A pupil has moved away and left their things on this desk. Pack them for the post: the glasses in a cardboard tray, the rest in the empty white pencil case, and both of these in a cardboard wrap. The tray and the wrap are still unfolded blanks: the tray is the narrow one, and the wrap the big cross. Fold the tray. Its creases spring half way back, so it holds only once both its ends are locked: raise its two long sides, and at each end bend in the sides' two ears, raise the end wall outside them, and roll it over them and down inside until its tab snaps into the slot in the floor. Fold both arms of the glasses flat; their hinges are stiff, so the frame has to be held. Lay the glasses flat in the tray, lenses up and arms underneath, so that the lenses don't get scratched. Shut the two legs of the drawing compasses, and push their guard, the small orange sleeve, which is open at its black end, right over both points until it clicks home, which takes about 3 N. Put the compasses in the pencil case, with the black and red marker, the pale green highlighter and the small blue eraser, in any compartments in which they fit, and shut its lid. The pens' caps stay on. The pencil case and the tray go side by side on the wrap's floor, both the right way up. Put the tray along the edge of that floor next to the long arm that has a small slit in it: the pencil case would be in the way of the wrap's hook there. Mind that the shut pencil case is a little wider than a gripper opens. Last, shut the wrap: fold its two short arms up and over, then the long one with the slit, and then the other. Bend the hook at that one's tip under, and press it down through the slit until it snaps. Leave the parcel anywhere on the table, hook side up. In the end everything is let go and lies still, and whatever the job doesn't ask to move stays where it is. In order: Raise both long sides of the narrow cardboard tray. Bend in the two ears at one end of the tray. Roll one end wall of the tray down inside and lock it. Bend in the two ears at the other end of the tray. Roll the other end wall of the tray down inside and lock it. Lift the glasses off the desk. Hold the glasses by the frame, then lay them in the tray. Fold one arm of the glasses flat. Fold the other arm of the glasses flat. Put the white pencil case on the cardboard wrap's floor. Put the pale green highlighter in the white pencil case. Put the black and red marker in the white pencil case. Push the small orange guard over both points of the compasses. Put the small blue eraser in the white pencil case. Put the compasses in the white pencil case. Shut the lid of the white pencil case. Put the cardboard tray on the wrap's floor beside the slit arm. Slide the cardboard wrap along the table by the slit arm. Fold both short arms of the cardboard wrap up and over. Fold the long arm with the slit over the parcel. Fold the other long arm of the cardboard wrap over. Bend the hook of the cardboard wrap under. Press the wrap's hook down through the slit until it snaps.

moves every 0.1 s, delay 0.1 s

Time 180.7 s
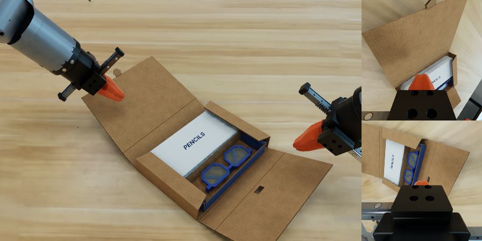C546 R547599330462587532421452538000 L473604368553583518429555457000

R501505492506496496500 L492499511494495497500
R500505491506495496500 L493499510494495497500
R503507492509495495500 L493498511491495495500
R502508490509494495500 L490498514491494495500
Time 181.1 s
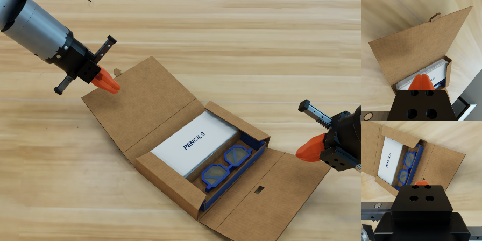C546 R548601328466586539416454529000 L471603371556581513434554448000

R501506492506496496500 L492500511494496497500
R501506492506496496500 L493500510493496497500
R502507491508495495500 L492499511491495495500
R503508489509494494500 L490499514490493495500
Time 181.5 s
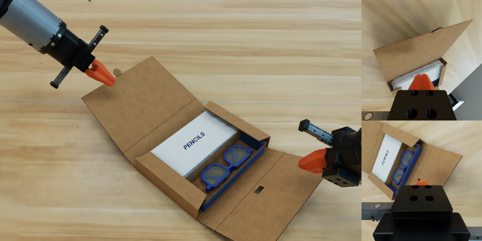C546 R549604325470583548411458518000 L468601375561579507442551436000

R501505492506496496500 L493500509494495497500
R502506491507496496500 L494502509494496497500
R503508491510495494500 L493502511490494495500
R503509489509494493500 L491503513490494495500
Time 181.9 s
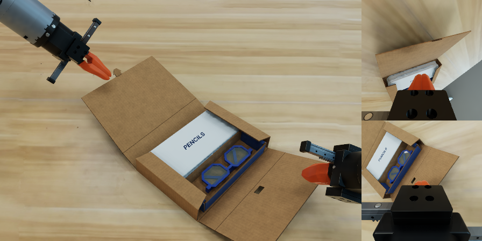C546 R551606323473578557407463508000 L466601379565576502450546426000

R502510489509493493500 L491506512490494495500
R503511488510493493500 L491507512489493494500
R503510488509494494500 L492507510490494495500
R502509488509494494500 L493509510490494495500
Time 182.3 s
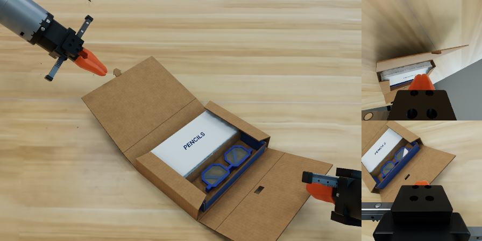C546 R552609319475572565404471495000 L463602383571570497460537416000

R503510489510494493500 L493511510489493494500
R503511489509494493500 L492512509490494495500
R503511489508494493500 L494512507491494495500
R503510490509494493500 L495513507491494495500
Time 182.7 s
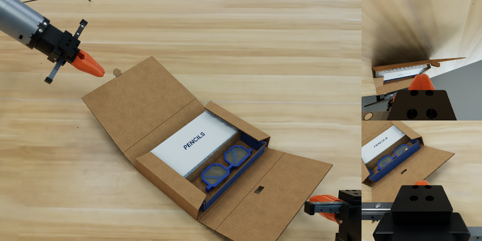C546 R553613316477564573403482485000 L462606386577564494470528409000

R503510490509494493500 L494514507490494495500
R502508493505496495500 L495510505493496497500
R501508494504497496500 L496509503496497498500
R502509495505497497500 L498507503496497498500
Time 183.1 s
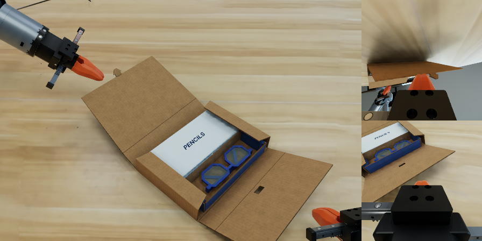C546 R554615313477559578403490479000 L461609388580560493476520405000

R503511494504497496500 L497508503495497498500
R503510495504498496500 L497507503495497497500
R501508495504498497500 L496507503496498497500
R502508495503497497500 L496506503496498498500
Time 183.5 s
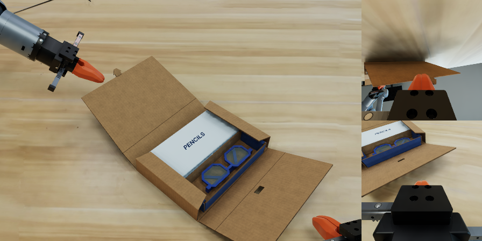C546 R555619312477554581403495475000 L460612389582556492480515403000

R502507496502498498500 L497506503497498499500
R503506497503498498500 L498505502497498499500
R501505497502498498500 L498504502498498499500
R502504498 L497505502498498498500
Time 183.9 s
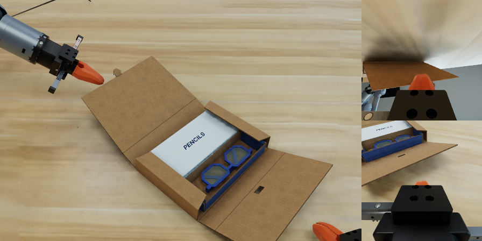C546 R555621310476552582404499472000 L460613390583555492483511402000

L497505502497498498500
L497507502496498498500
L498506503496498498500
L497506503496498498500
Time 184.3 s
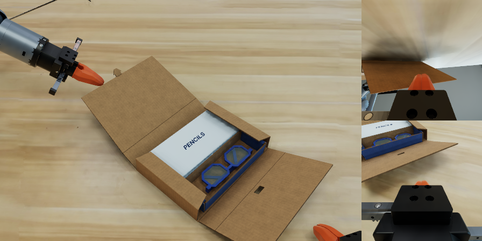C546 R555621310476552582404499472000 L459615390585552491485507401000

L497505503497498498500
L497506502497497499500
L497506502497497499500
L497505502497498498500
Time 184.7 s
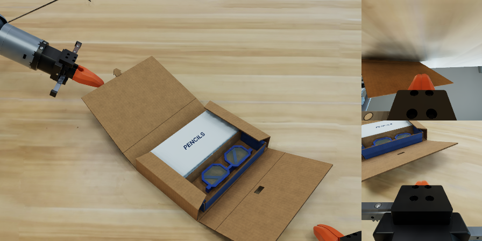C546 R556622310476552582404499472000 L459617391586550491488504401000

L497505502496498498500
L498504502
L498502501
hold
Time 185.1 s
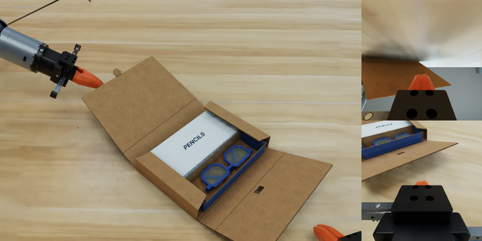C546 R556622310476552582404499472000 L459618391587548491490500401000

hold
hold
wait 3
R497502503 L503503497
R493504505 L505505494
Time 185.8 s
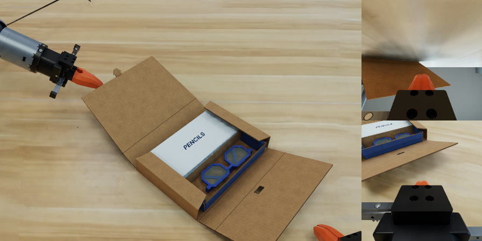C546 R555622310475552582404499471000 L458619391587548491490500400000

R494505507 L508503492
R494505507 L509503491
R493503509 L510501490
R492501510 L511499490
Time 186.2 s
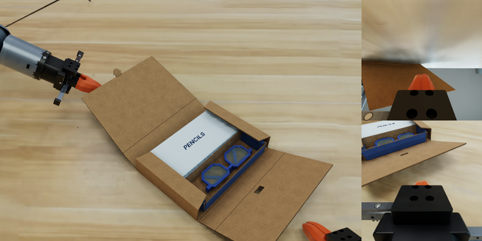C546 R552624313475552582404500471000 L461621388587548492491500400000

R492500510 L511498491
R492489509 L512482490
R492477509 L513466488
R488471511 L517461486
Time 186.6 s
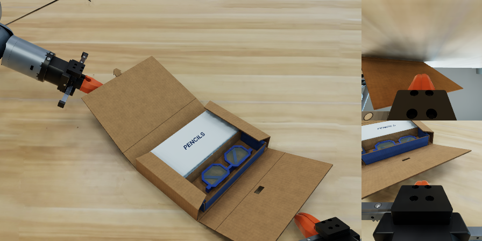C546 R549621316476553582404501471000 L464617385587548491491499400000

R486472512 L519463484
R485474514 L522466481
R483475515 L523468480
R487483512 L519477483
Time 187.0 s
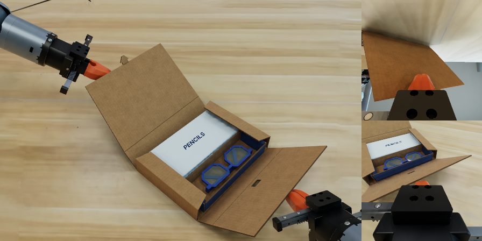C546 R543610321476553582404501471000 L473601377587548492491499400000

R491489509 L513486488
R494492507 L510490490
R494492507 L511490490
R493492507 L511490490
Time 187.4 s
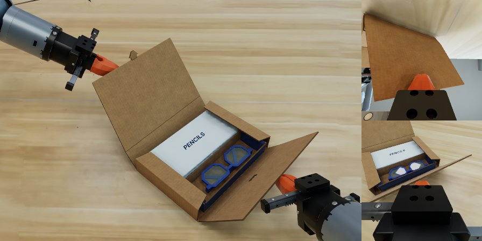C546 R540607324476552582404500471000 L477596373587548492491499400000

R494493506 L509492492
R494494506 L509493492
R493494507 L511494491
R493494508 L512493489
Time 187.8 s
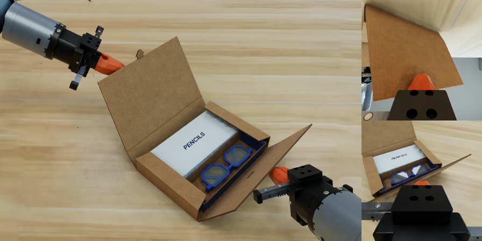C546 R538605326476552582404500472000 L480594371587548492491499400000

R493495508 L512493489
R493495507 L511493489
R496496505 L508495492
R495497505 L508496492
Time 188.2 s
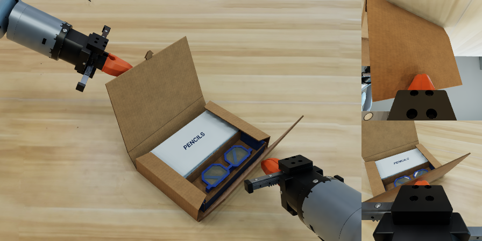C546 R535603329476552582404500472000 L483592367587548492491500400000

R494497507 L510496490
R492497508 L513496488
R493497508 L513496488
R493497508 L512496488
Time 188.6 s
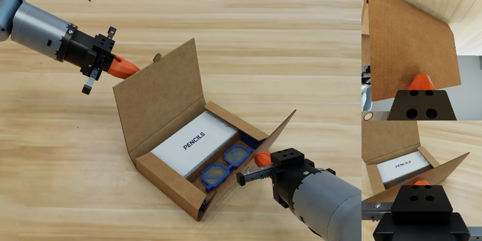C546 R532602331475552582404499472000 L488591363587548492491499400000

R496498505 L508497492
R495499505 L508498492
R493499507 L510498490
R493499508 L512498487
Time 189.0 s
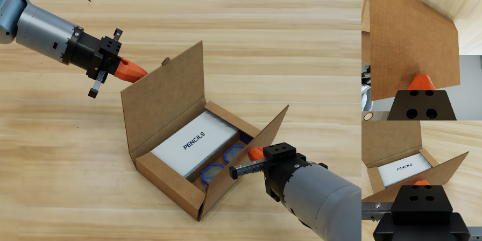C546 R530602333475552582404499472000 L491590360587548492491500400000

R493499508 L512498487
R492499508 L513499488
R495499505 L508499492
R494500506 L505499494
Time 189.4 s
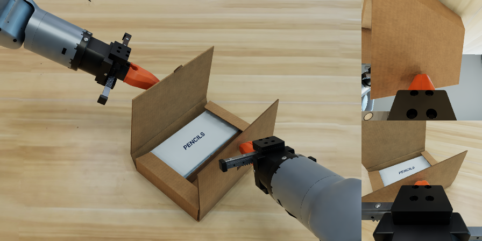C546 R527602336476552582404499472000 L495590356587548491490500400000

R491501509 L505499495
R490502511 L506500494
R491502510 L505500495
R492503509 L504500495
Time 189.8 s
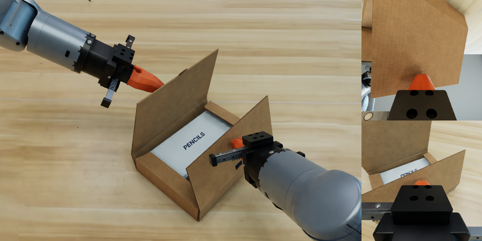C546 R524603339476552582404500472000 L496590355587548492491500400000

R491505509 L505500495
R491506510 L505500494
R493505508 L504500495
R493507508 L505500495
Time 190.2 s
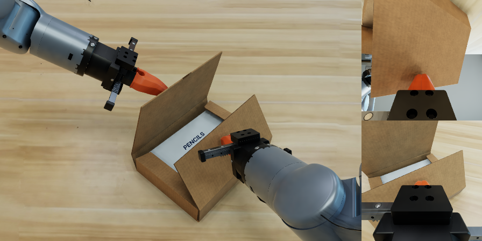C546 R520605342475552582404499472000 L497590354587548492490500400000

R493509508 L505500495
R493510508 L505500494
R495508506 L504500495
R496509505 L505500495
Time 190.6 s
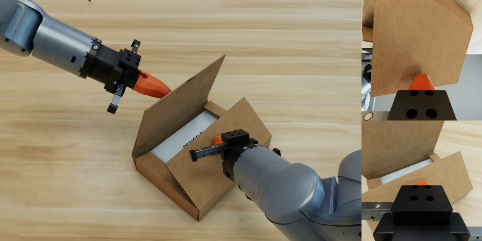C546 R518609345475552582404499472000 L499591353587548492490500400000

R495512505 L505501495
R495513506 L506501494
R497511504 L505501495
R498511503 L504500495
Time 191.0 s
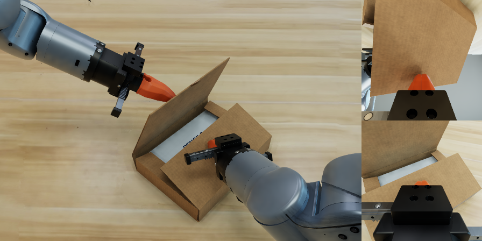C546 R516613346475552582404499472000 L500591351587548492491500400000

R499513503 L505501495
R500516502 L506501494
R500512501 L504501495
R501506501 L505501494
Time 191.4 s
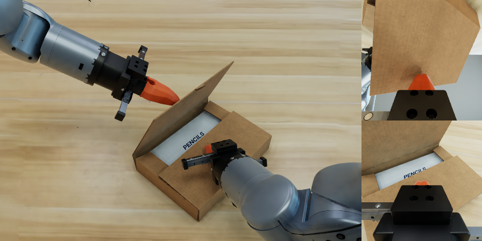C546 R515618347475552582404499472000 L502592350587548491490500400000

R501502501 L507502492
R502497497 L506501494
R504493493 L503500496
R504489490 L501499498
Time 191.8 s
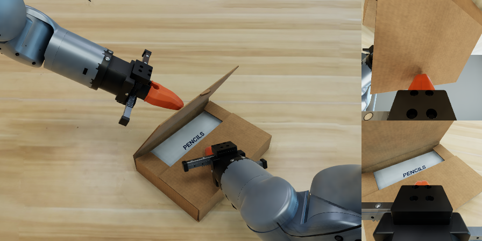C546 R516617346476552582404500472000 L503593349587548491490500400000

R502487491
R502487491
R502487491
R506491491
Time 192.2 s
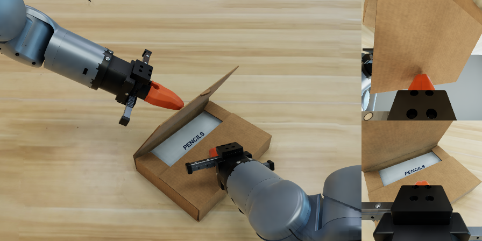C546 R517613342476552582404500472000 L503593348587548491490500400000

R510495492
R512498492
R512498492
R512498492
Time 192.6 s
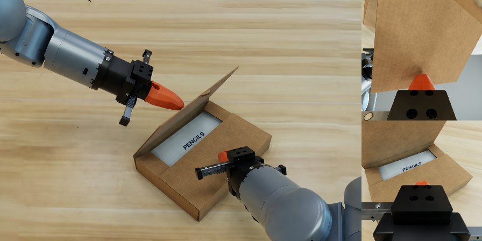C546 R521612339476552582404500472000 L503593348587548491490500400000

R512497492
R512497492
R510497493
R510497493 L504504497
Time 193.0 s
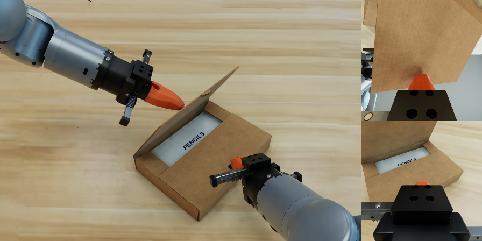C546 R526612335476552582404500472000 L503593348587548491490500400000

R511496493500501501500 L507507494
R512496493499502501500 L508508492
R512496492 L508509492
R511496492499501500500 L508509492
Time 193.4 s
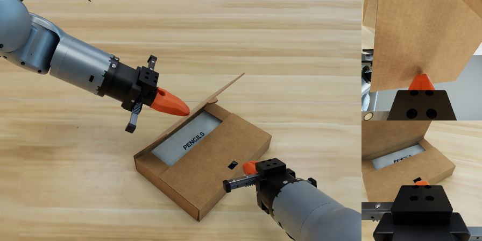C546 R531611332477553582404499474000 L506595346587548492490500400000

R509497494 L506507493
R504497498497502501500 L506509494
R502498500495504501500 L507512494
R499496502495505502500 L507513493
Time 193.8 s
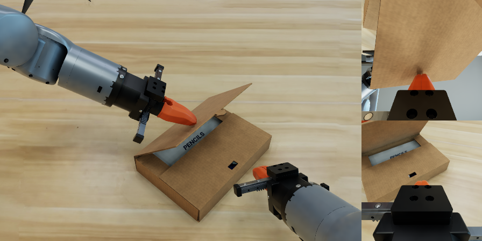C546 R534611330479556580403498476000 L509597343587548492490500400000

R499497502495505501500 L506513493
R499497501495505501500 L506513493
R498497501497503501500 L504509495
R499497502497503501500 L503509496
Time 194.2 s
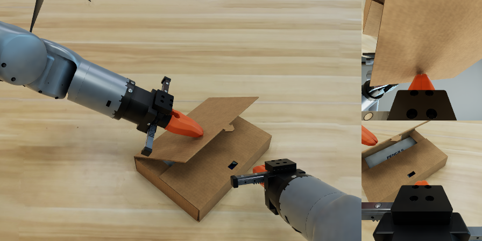C546 R533611330484562577402495483000 L511602340587548491490500400000

R500498501496504501500 L503511497
R499496502496504502500 L503513496
R499497501497504501500 L503513497
R500497502497504501500 L503512497
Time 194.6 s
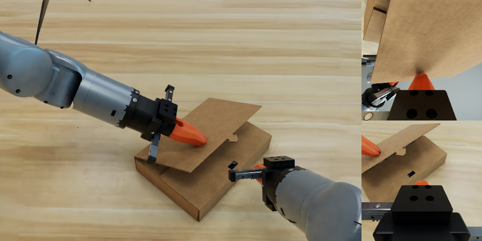C546 R534610330487567574401493489000 L513606339587548491490500400000

R499498501497503501500 L502510497
R500498502497503501500 L502509498
R500498501 L501507499
R500497502494506501500 L500504499
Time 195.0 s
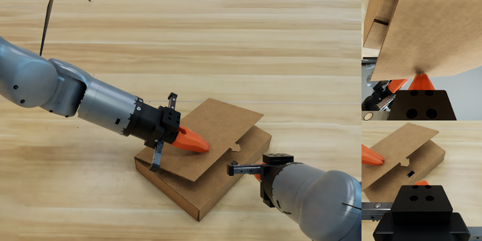C546 R533610330489569571401492493000 L514608338587548491490500401000

R500497501488510502500 L500502500
R498495503487512503500
R499496504487513502500
R498497504487513502500
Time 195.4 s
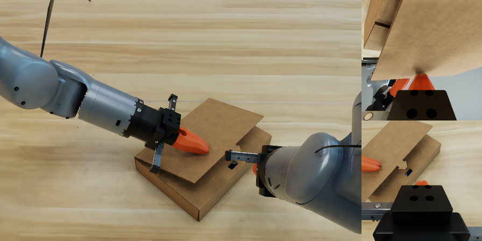C546 R534610330498582557401490511000 L514609338587548491490500400000

R498497504487512502500
R499496504487512502500
R499496505487513502500
R498496505487513502500
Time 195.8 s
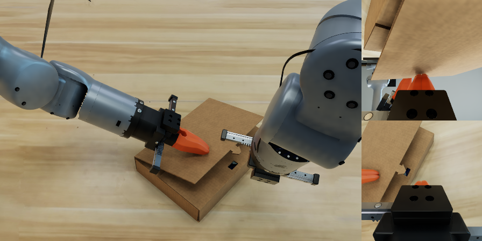C546 R533609330504592539405492530000 L514609338587548491490500400000

R498497505487512502500
R499497505487512502500
R499497505487513502500
R499497505487513502500
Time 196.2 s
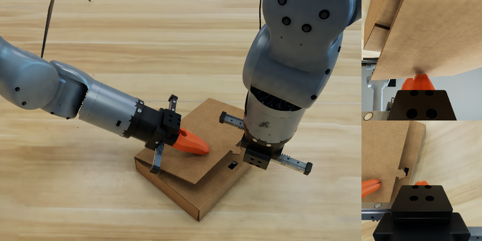C546 R532607330507597521411496546000 L514609338587548491490500400000

R499497505487512502500
R499497505487512502500
R499497505487513501500
R498497505487513501500
